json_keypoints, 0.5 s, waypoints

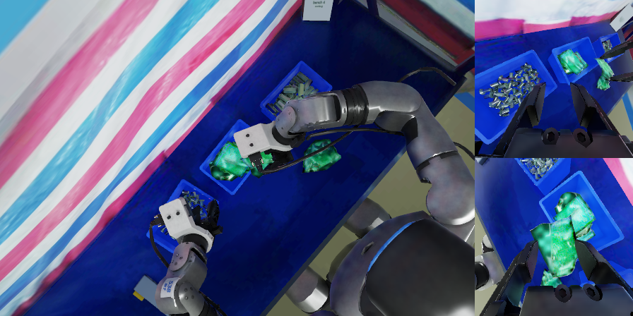R 277 -20 95, 1 50 -87, 87 -42 -24, 53. L 292 131 106, 37 -56 -75, -38 -82 43, 37. Camera 236 95 890, 10 -10 -99, -72 -70 0
{"right": {"points": [276.0, -80.0, 199.1, 244.9, -4.3, 103.9, 309.2, -35.5, 86.5]}, "left": {"points": [247.6, 197.3, 195.8, 281.2, 107.3, 118.6, 302.7, 154.2, 94.2]}}

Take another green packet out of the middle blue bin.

{"right": {"points": [178.2, -89.7, 199.1, 189.9, -24.7, 97.6, 217.8, -43.3, 94.5]}, "left": {"points": [247.5, 197.6, 195.4, 281.2, 107.6, 118.2, 302.5, 153.8, 94.1]}}
